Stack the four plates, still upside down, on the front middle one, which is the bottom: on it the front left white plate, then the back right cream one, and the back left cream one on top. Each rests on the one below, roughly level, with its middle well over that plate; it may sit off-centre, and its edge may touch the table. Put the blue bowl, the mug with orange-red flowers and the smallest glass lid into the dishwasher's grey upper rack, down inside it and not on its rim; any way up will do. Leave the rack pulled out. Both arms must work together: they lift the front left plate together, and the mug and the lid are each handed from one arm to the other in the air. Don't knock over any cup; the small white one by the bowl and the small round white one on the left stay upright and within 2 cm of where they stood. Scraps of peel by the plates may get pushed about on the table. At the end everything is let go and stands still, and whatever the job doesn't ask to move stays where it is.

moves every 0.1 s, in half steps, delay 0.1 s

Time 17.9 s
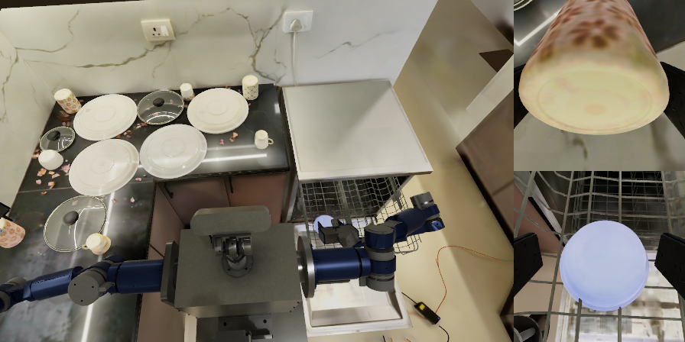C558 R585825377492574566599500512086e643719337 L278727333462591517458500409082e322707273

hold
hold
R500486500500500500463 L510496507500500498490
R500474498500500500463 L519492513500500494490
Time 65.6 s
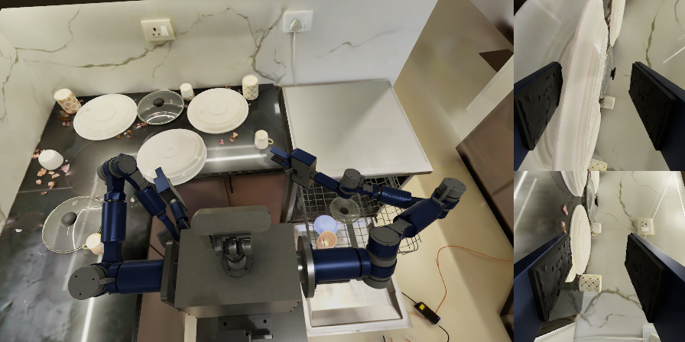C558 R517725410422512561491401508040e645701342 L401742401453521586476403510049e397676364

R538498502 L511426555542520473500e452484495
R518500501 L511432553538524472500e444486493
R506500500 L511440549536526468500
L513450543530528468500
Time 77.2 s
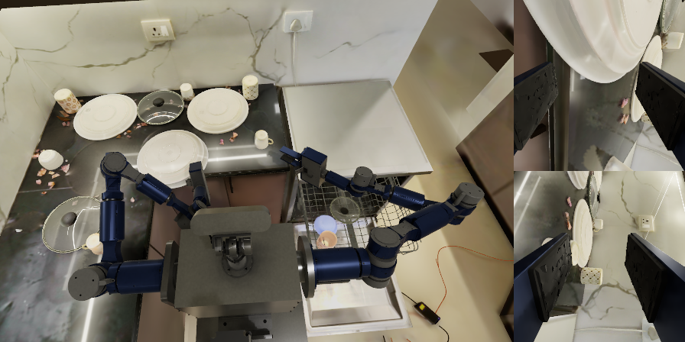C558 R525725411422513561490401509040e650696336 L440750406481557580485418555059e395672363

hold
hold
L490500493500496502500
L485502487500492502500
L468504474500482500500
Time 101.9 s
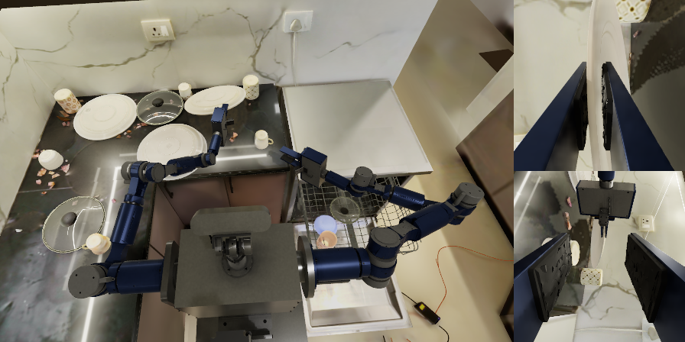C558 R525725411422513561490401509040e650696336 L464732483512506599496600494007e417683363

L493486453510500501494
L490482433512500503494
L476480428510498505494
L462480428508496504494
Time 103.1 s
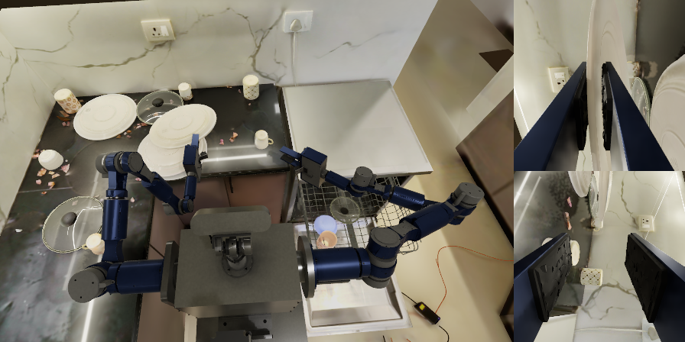C558 R525725411422513561490401509040e650696336 L434728434496493600494600506007e405671363

L456526427502480502494
L469528446502484502494
L484536471502492504494
L495544490
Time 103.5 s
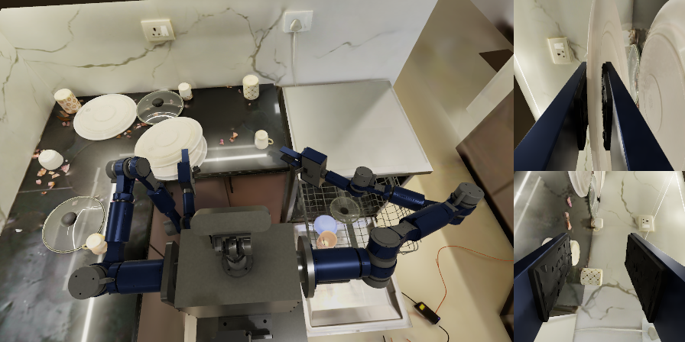C558 R525725411422513561490401509040e650696336 L425734420482492598492599507007e407680365

L500536496
L502528498
L500514498
L500504498
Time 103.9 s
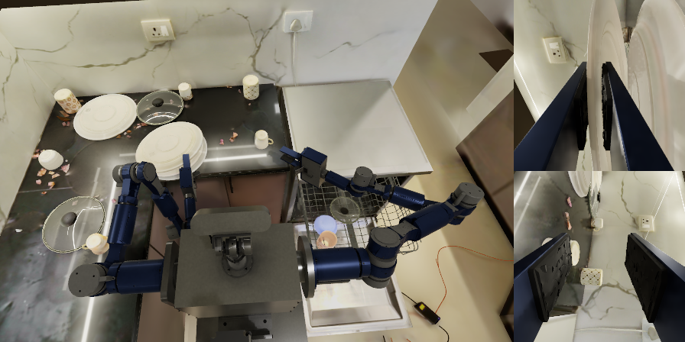C558 R525725411422513561490401509040e650696336 L425740419482491598491599507007e409687365

hold
hold
L500490500498500500540
L502482500494500498540
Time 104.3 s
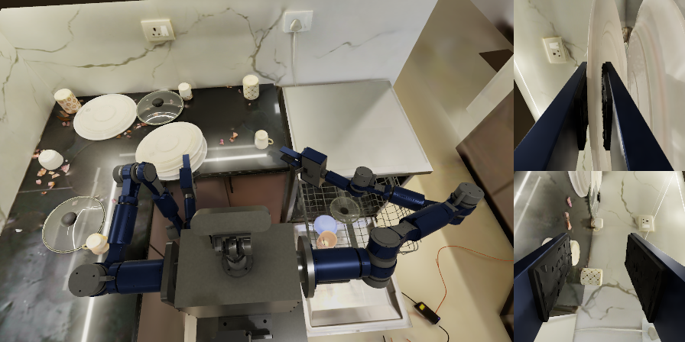C558 R525725411422513561490401509040e650696336 L425740419482491598490599507016e408686365

L500486504476498493534
L498492508461498488514
L495498510455498485500
L495502512449498483500
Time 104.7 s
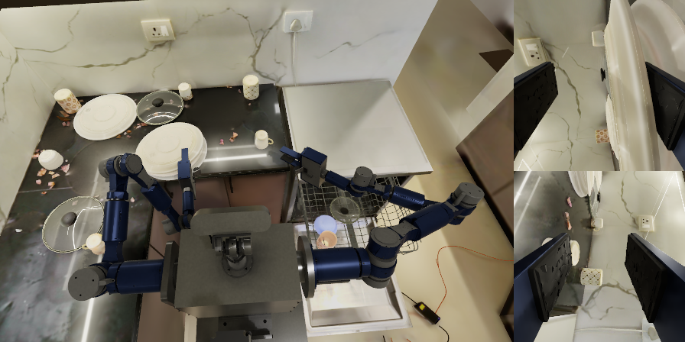C558 R525725411422513561490401509040e650696336 L425739420481514597497599485059e400673363

L495508510453498483500
L498508506461498484500
L518520501479498491500
L538522498
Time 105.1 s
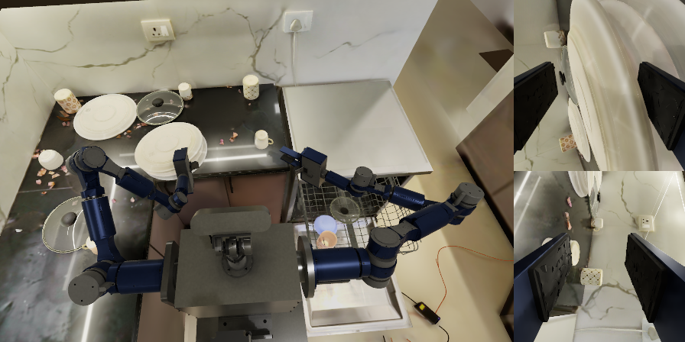C558 R525725411422513561490401509040e650696336 L425742421483546587507589455060e387658357

L539528486
L531528478
L530520476
L528512474
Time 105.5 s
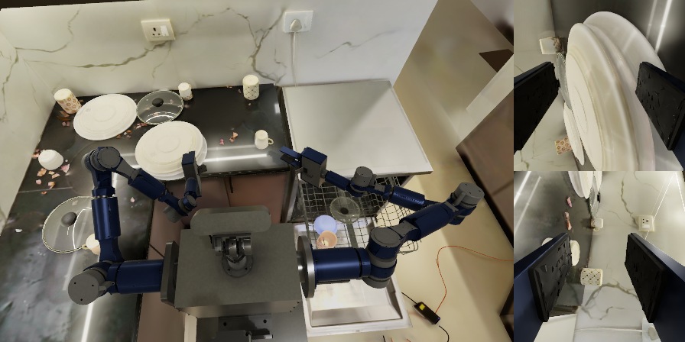C558 R525725411422513561490401509040e650696336 L433746418483546587508589454060e395660359

L523502477
L521496483
L511496491
hold
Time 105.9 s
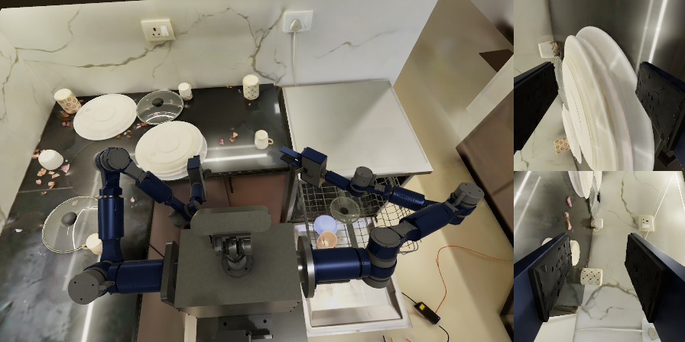C558 R525725411422513561490401509040e650696336 L437747414484547587508588454060e401661360

hold
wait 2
L494490500500500502500
L486478499
L466454500499500508500
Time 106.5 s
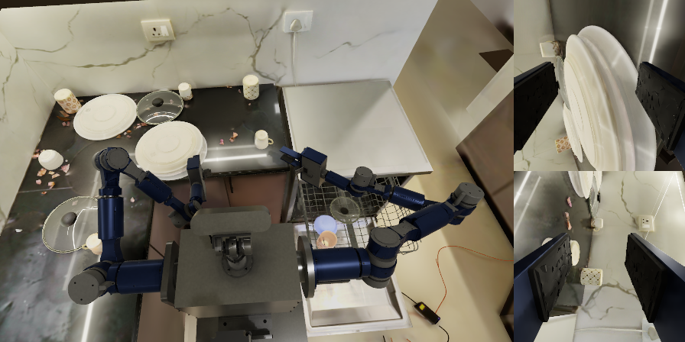C558 R525725411422513561490401509040e650696336 L436745414483546587507589454060e399659359

L450434501499502512500
L430420504503500512500
L415416507505498514500
L401432516509494515500
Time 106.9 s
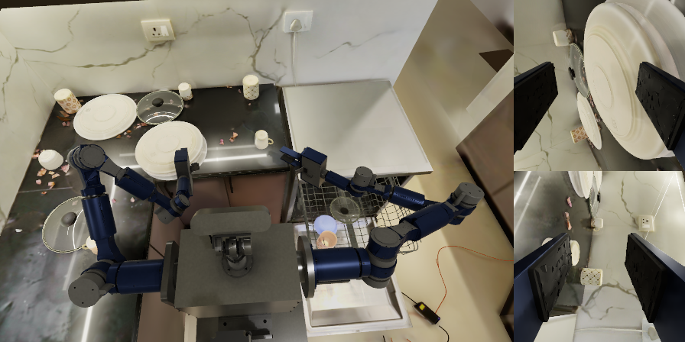C558 R525725411422513561490401509040e650696336 L424731414479544587499589455060e389649353

L390450523513490513500
L386474531517486511500
L382490535521482509500
L381506537518478507500
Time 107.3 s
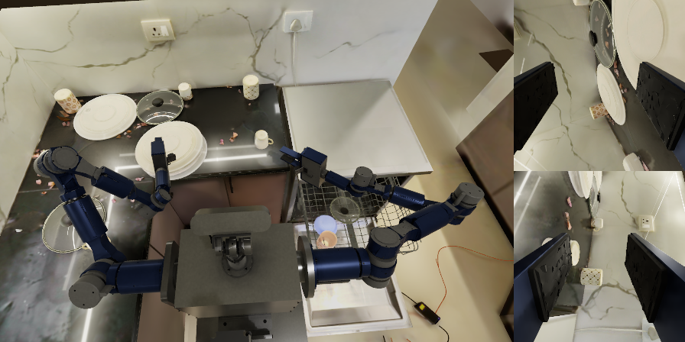C558 R525725411422513561490401509040e650696336 L399722419467531589493593465060e376646348

L385516537514476505500e459550515
L385518537512470501500e467544512
L383522537508466497500
L383520537504462492500
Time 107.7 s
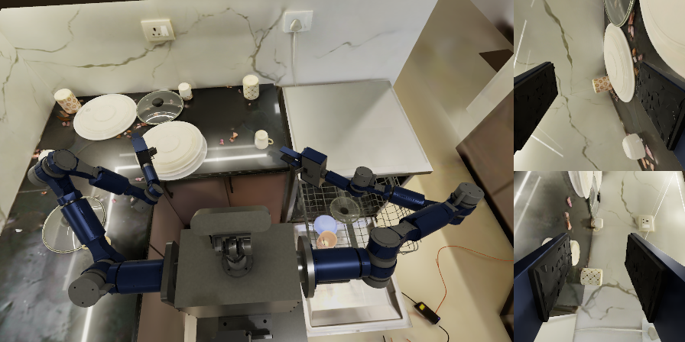C558 R525725411422513561490401509040e650696336 L374724428449521583498597474060e368654351

L384522533501458488500
L386520533497460486500
L388520531497462482500
L390522529497466482500
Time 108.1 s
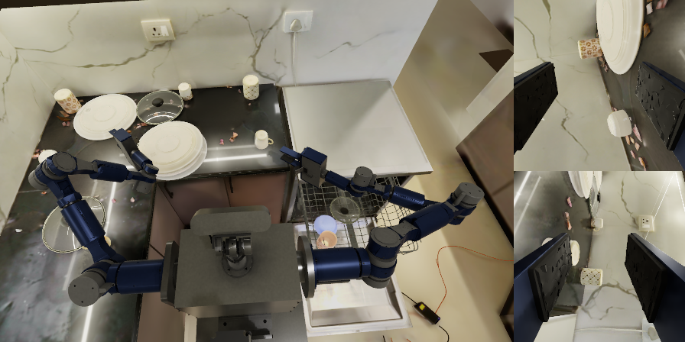C558 R525725411422513561490401509040e650696336 L348728435428527564514596476060e365659352

L392526529497470486500
L390528531499478490500
L390530533499486492500
L390532533498494494500
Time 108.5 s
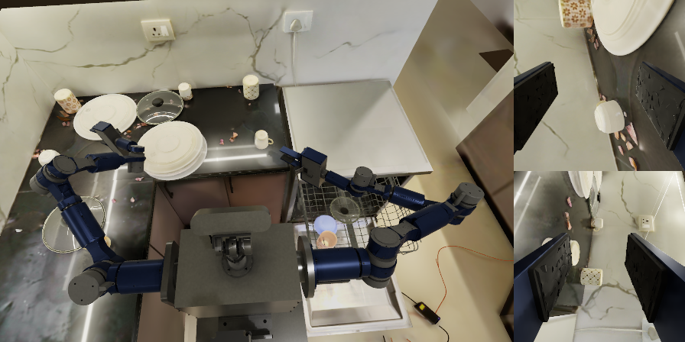C558 R525725411422513561490401509040e650696336 L324733443420535549528594479060e362664352

L392532531
L404532526e486536503
L418528525498502502500e492536505
L443518516
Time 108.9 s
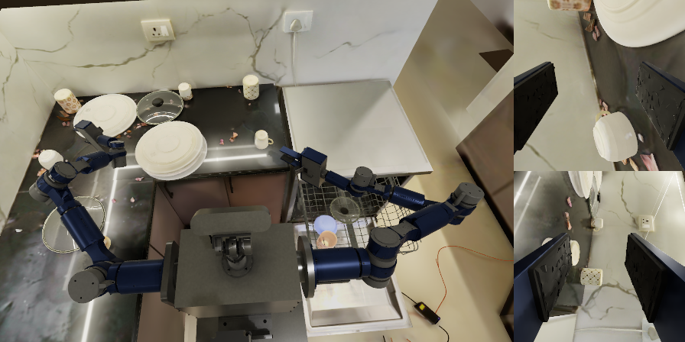C558 R525725411422513561490401509040e650696336 L302740449420537547530593479060e357672352

L465512510500502500500
L486506505
L496502500
hold
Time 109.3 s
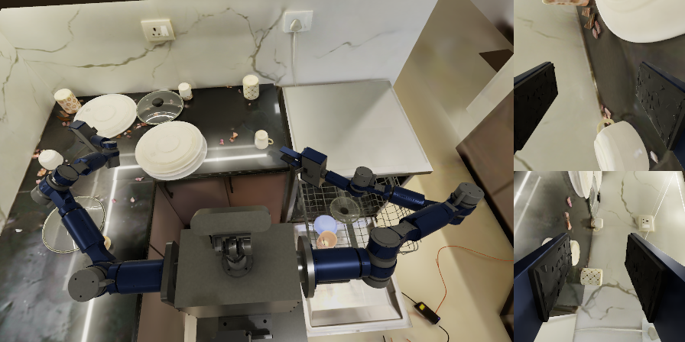C558 R525725411422513561490401509040e650696336 L295742451420537548530593478060e356676353

hold
L503512510498500500526
L505522518498500500526
L505522512500500500506
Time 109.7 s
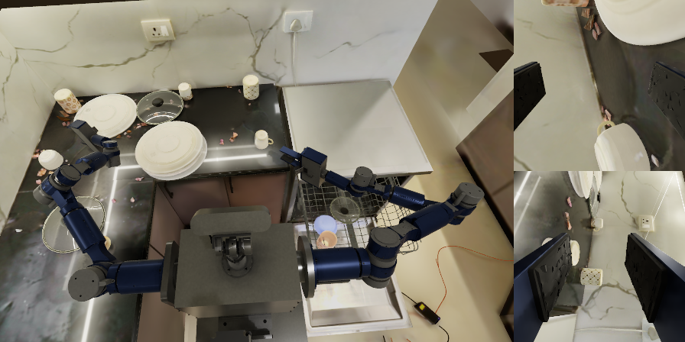C558 R525725411422513561490401509040e650696336 L295743453420537548530593478082e357678353

L502518506
L500510504
L502504500
hold
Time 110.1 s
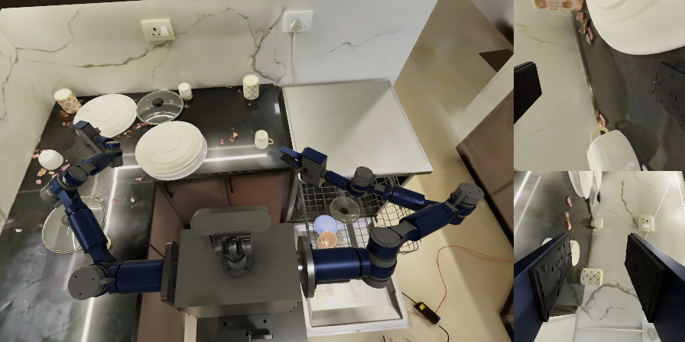C558 R525725411422513561490401509040e650696336 L296746454420537548529593478085e359681355

hold
L500508502
L502516506
L502512506
L502506506
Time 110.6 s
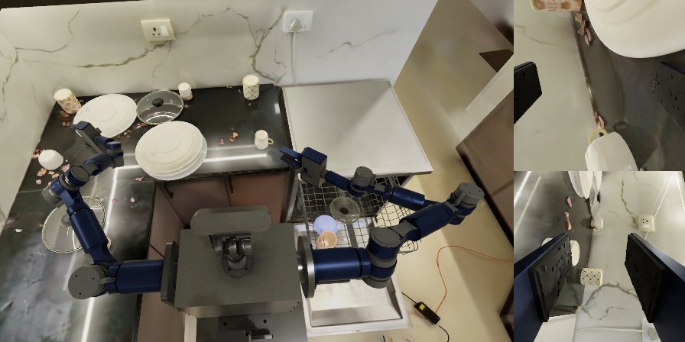C558 R525725411422513561490401509040e650696336 L296747455420536548529593478085e360683356

L501504508
L503502510
L505502508
L507504508
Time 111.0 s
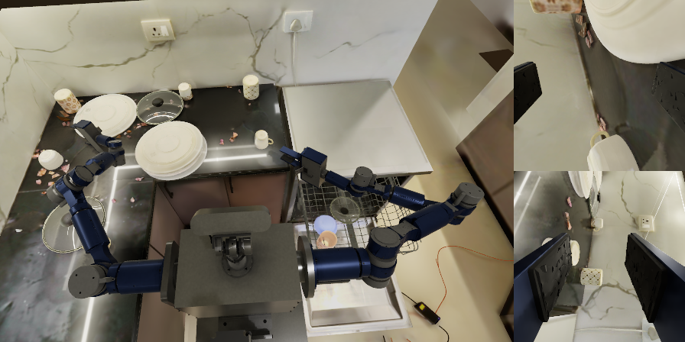C558 R525725411422513561490401509040e650696336 L296747456419536547528593477085e362684357

L505502510
L505500510
L504498506506500494500
L500500500500500500500
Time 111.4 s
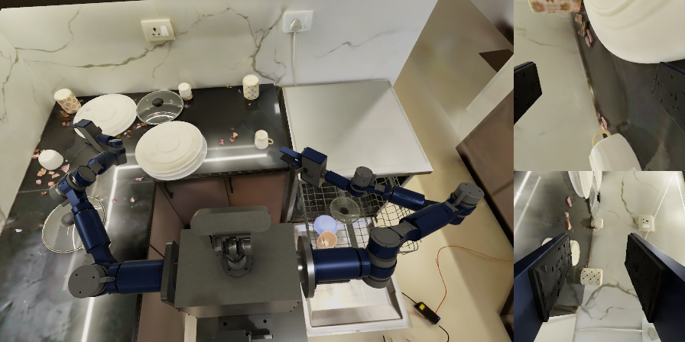C558 R525725411422513561490401509040e650696336 L296747456419536546528593476085e363685357

L500500500500500500500
L510500507
L504500502
L504500502
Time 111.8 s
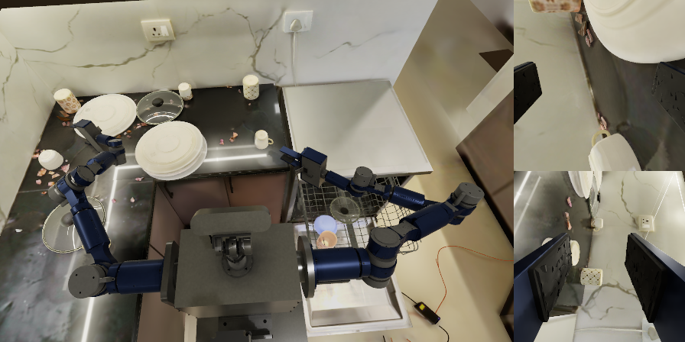C558 R525725411422513561490401509040e650696336 L296747456419536546528593476085e363685357

hold
L502502504
L502500504
L504502502
L504504502504500496500
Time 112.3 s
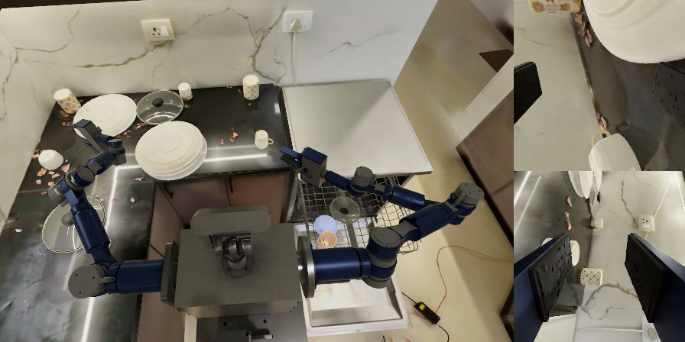C558 R525725411422513561490401509040e650696336 L296747456419536546528593476085e362685357

L504506502508502495500
L504506504506502494500
L506504506
L507502508
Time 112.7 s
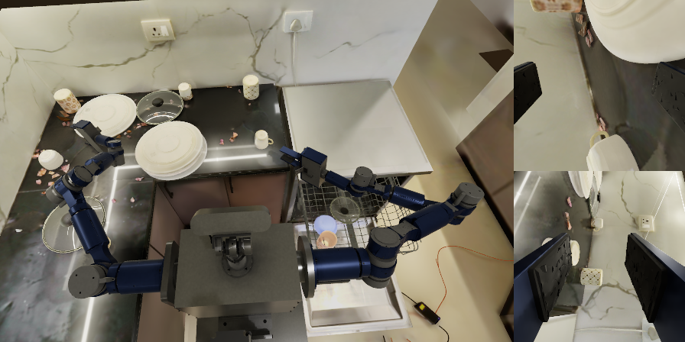C558 R525725411422513561490401509040e650696336 L295747456420536547529593477085e361684357

L507500508
L506498504506498496500
L506494502510496493500
L502488496527490482500
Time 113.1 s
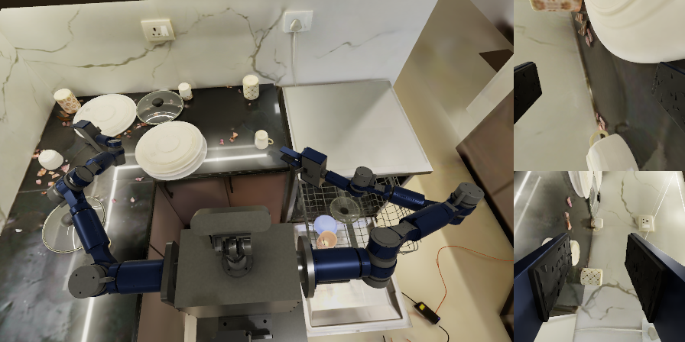C558 R525725411422513561490401509040e650696336 L295747456419537546530593478085e361684356

L497484488544482475500
L495484482554476467500
L493486480563474462500
L495486482567472462500
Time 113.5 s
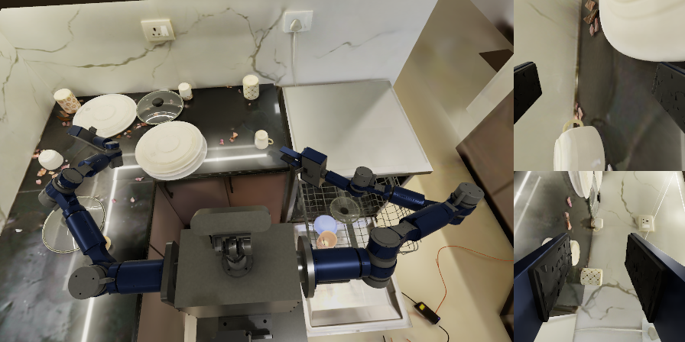C558 R525725411422513561490401509040e650696336 L295746451420538546549586514085e355682353

L499486482568470464500
L503486488570474462500
L506488494570478462500
L510488501566478464500
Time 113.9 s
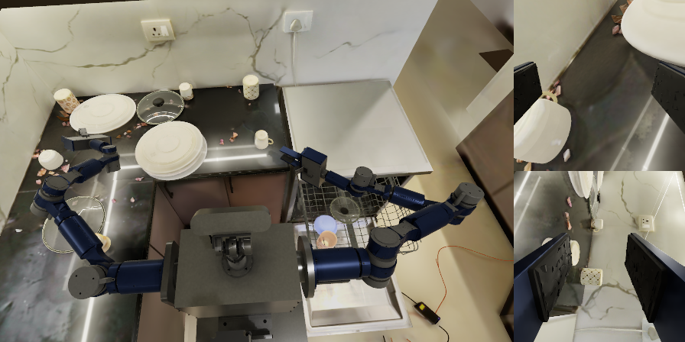C558 R525725411422513561490401509040e650696336 L293743447419534547558550564085e347684347

L512490507562480466500
L513494511558482468500
L515498513552484471500
L515502515548488475500
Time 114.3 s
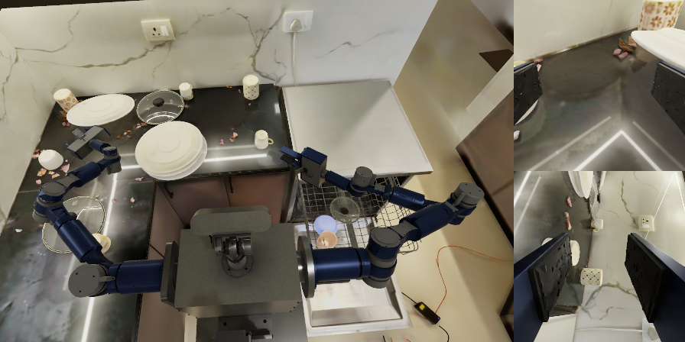C558 R525725411422513561490401509040e650696336 L295740448419530550551496586084e345689344

L515504517544490477500
L515506519540490476500
L517506519539490478500
L517508519535490478500
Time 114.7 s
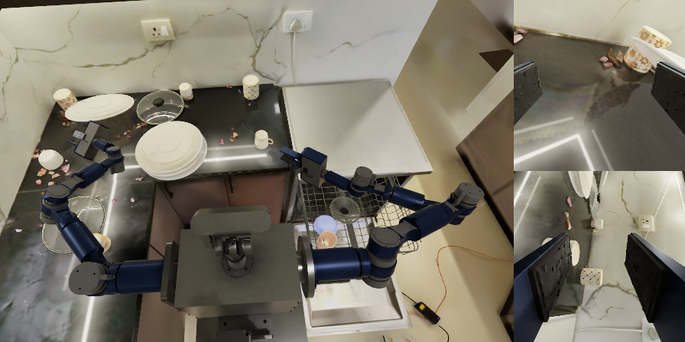C558 R525725411422513561490401509040e650696336 L297740451419527552538456582084e346693345

L517510521533490478500
L509504513519494487500
L502502504
Le498510498
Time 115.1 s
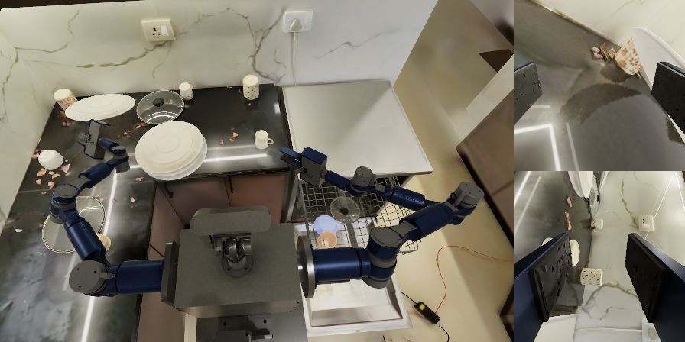C558 R525725411422513561490401509040e650696336 L301742455420527553528439574085e348697347

Le498510496
hold
hold
hold
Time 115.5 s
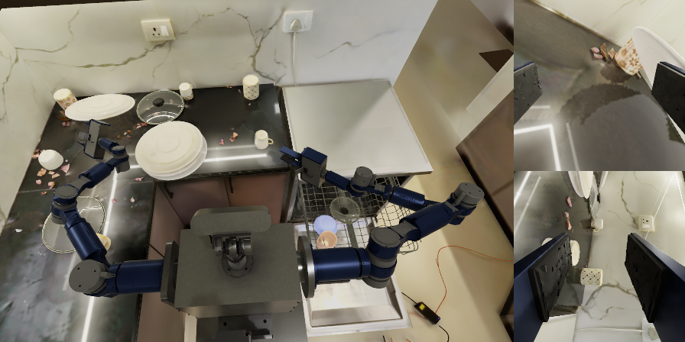C558 R525725411422513561490401509040e650696336 L300742455420527553528439574085e348698347

L500498506498510508500
L501498514493520514500
L493496516480530525500
L489490515472536538500e458506459
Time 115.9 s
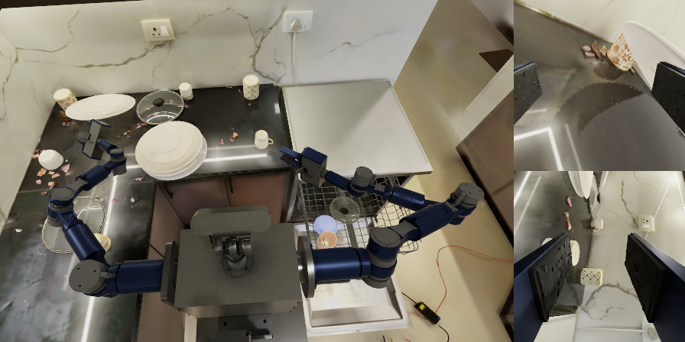C558 R525725411422513561490401509040e650696336 L301742457424524561541445573085e345698344

L481480513465540552500e457502455
L479478511458544563500
L481470513453542573500
L485462515453540583500
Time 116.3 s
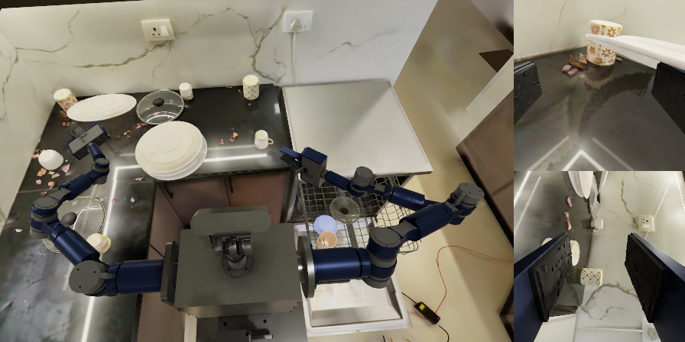C558 R525725411422513561490401509040e650696336 L297738461438515577577494563085e337696336

L493458518455536585500
L499458518456532587500
L507462518460526588500
L515464521463524586500
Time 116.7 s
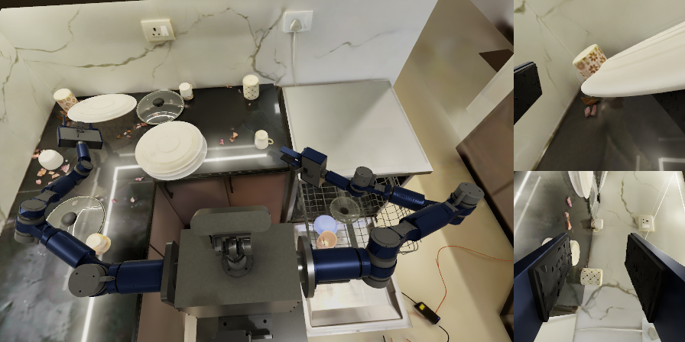C558 R525725411422513561490401509040e650696336 L297730465453509588570565530085e333691332

L521470519467520580500
L523472517471516576500
L523480513476510565500
L521484511479508555500
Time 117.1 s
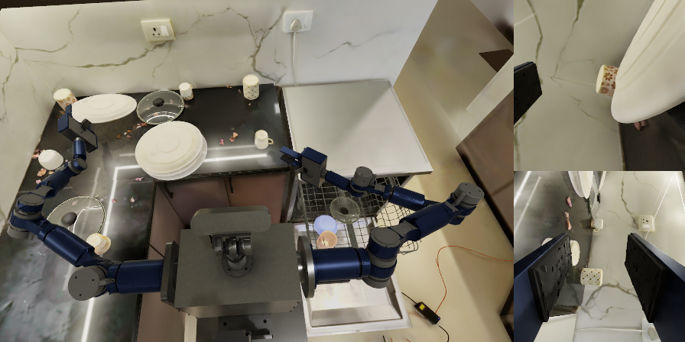C558 R525725411422513561490401509040e650696336 L301725468461506592521598502085e334685334

L512490507488504529500
L502496502e507490508
hold
L502496502
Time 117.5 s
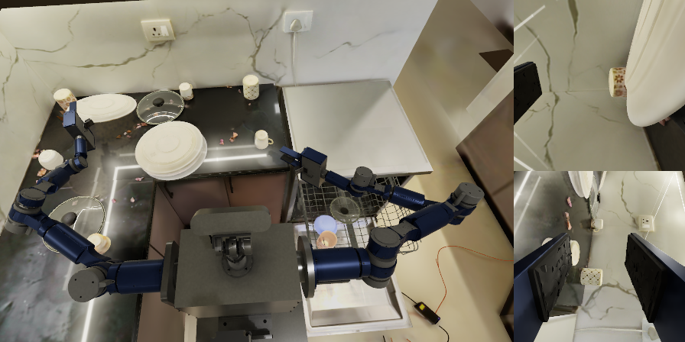C558 R525725411422513561490401509040e650696336 L303724469462506592502600494085e336681336

L502496500
hold
hold
hold
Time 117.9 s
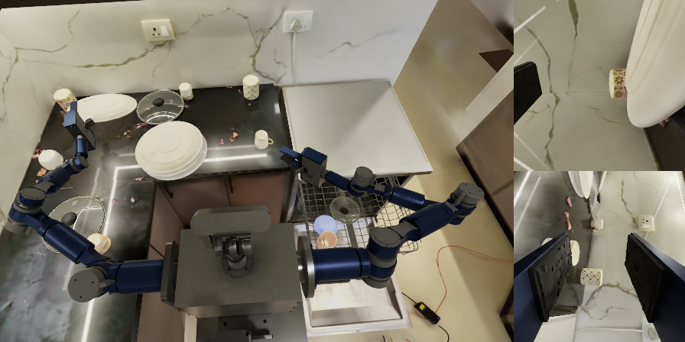C558 R525725411422513561490401509040e650696336 L304724469462506592502600494085e336681336

hold
L500512500500500500460
L500524500500500500460
L502524498500500500460
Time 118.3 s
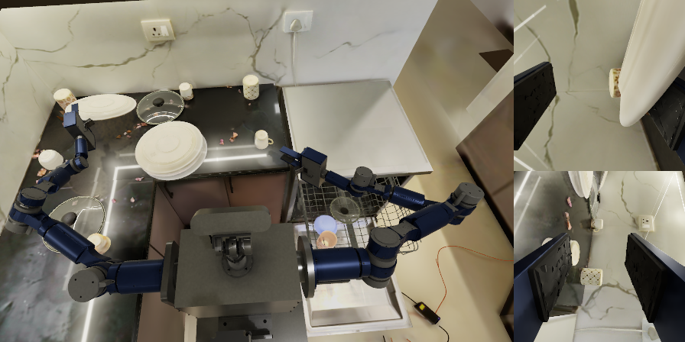C558 R525725411422513561490401509040e650696336 L303724469462506592502600495056e337682336

L502522498500500500460
L500520498500500500468
L500522498500500500483
L500520500500500500492
